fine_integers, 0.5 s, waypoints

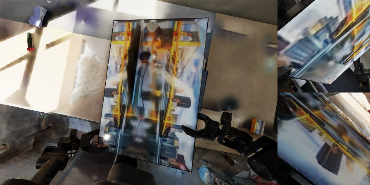R 245 -210 140, -2 71 -70, 76 -44 -47, 95. L -49 157 31, 33 -91 -26, -58 -41 71, 94. Camera 285 99 785, 2 -3 -100, 34 -94 3
24481,-21041,13965,-21602,-10136,-3949,9477,-4938,15729,3132,18594,-3847,7637,9426

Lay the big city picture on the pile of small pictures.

25234,-20640,14852,-21445,-10331,-4350,8388,-3730,16039,3705,18547,-4185,8024,8314
